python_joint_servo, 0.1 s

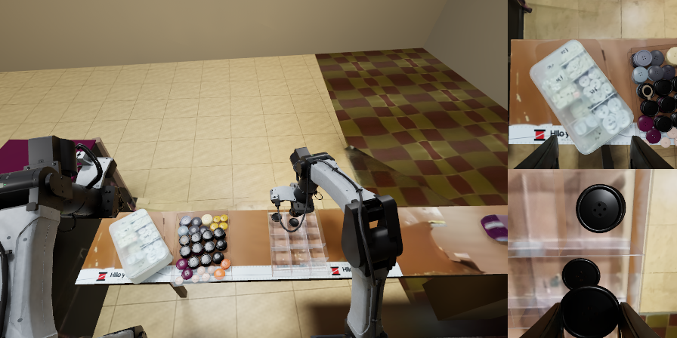R joints 13 119 98 -67 -7 -77, 392 -164 79, 1 12 -99, 100 0 1, 35. L joints 14 78 98 -83 5 12, 279 327 305, 46 1 -89, 0 -100 -1, 43. Camera -53 -2 815, 65 -3 -76, -3 -100 1
right.servo_j([0.224, 2.075, 1.707, -1.163, -0.120, -1.347])
right.gripper.move(0.035)
left.servo_j([0.236, 1.358, 1.706, -1.450, 0.092, 0.216])
left.gripper.move(0.043)

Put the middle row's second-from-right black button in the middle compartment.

right.servo_j([0.226, 2.094, 1.637, -1.111, -0.117, -1.345])
right.gripper.move(0.032)
left.gripper.move(0.042)
